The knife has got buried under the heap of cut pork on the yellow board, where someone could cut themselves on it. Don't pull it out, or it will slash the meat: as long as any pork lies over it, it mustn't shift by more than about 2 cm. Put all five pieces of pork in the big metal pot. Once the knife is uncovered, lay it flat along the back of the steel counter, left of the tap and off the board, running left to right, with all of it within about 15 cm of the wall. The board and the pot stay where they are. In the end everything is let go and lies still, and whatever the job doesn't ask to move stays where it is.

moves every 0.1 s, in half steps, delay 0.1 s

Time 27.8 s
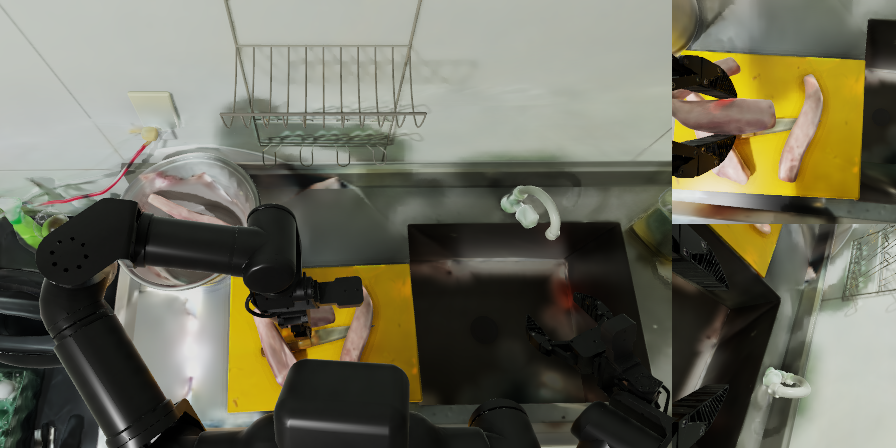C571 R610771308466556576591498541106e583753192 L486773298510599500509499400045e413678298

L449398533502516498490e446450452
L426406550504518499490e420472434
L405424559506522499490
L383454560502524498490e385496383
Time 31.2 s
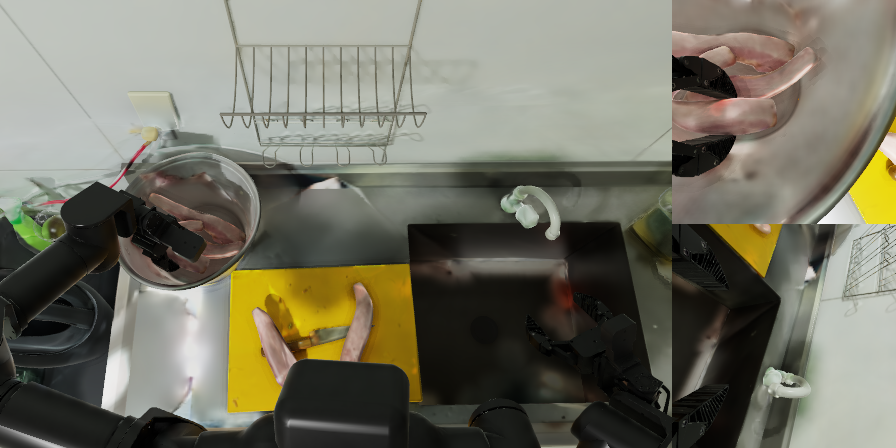C571 R610771308466556576591498541106e583753192 L415793335510599495455501411043e380691266

L498506498
L498506498
L498506498
L498506500
L498504500
L498504498
L496504497
L496504497
L498504498500500502514
L498504500500498502511
L498504500500498500509
hold
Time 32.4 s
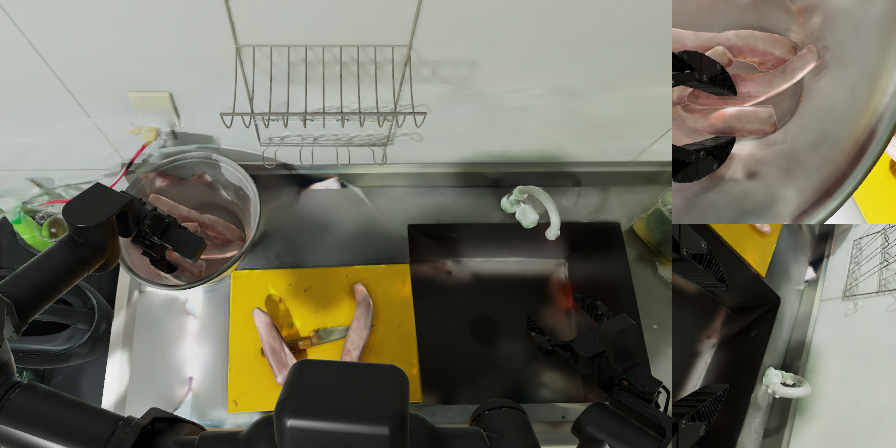C571 R610771308466556576591498541106e583753192 L415793335509599495455500411052e380691266

hold
hold
hold
L499478504500500502500
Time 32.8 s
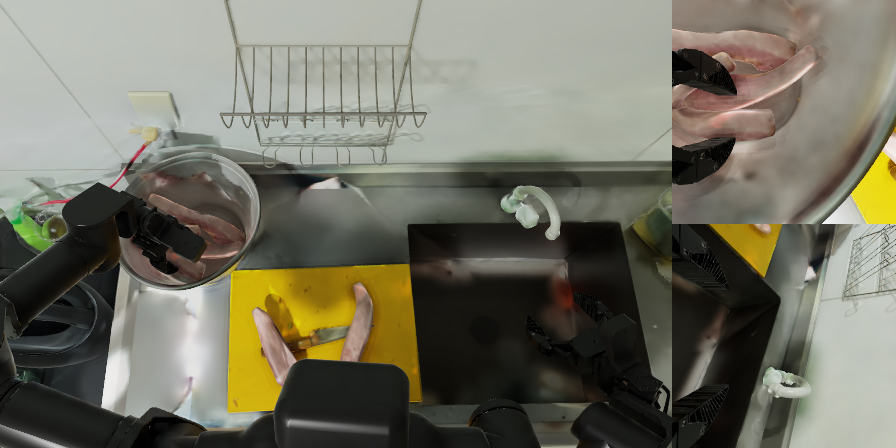C571 R610771308466556576591498541106e583753192 L415794334510599495455500411053e380691266

L499456506
L504418517504502503500
L505392521
L518374519506506501500
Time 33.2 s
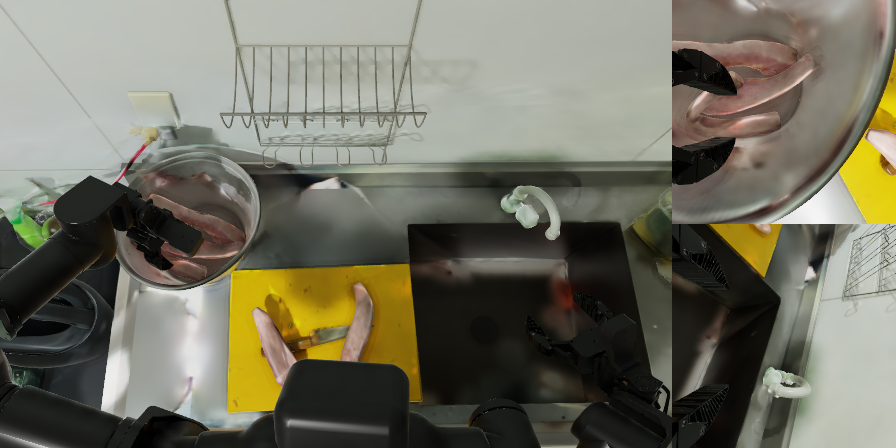C571 R610771308466556576591498541106e583753192 L414783335508600494455498411053e379689264

L525372508506510501500
L554406471502518498500
L579440440501522496500
L590480418499526496500
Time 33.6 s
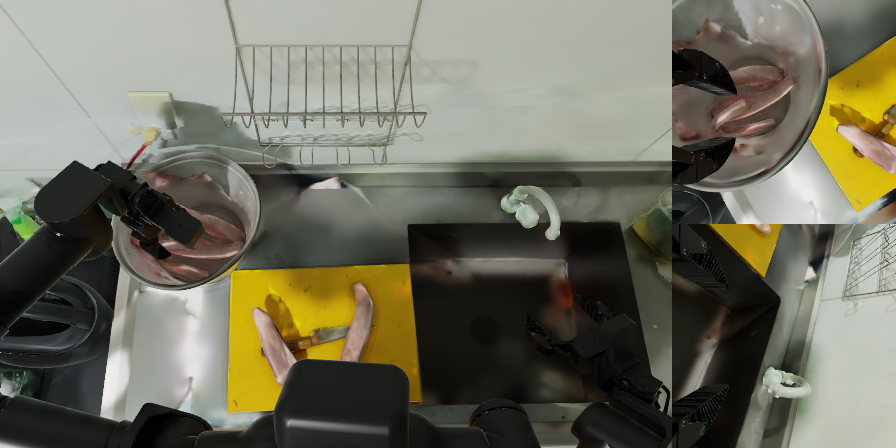C571 R610771308466556576591498541106e583753192 L422762332507600495448500415053e378685260

L591500412499526496500
L590516407498526498500
L589522409498526498500
L588530407500526500508
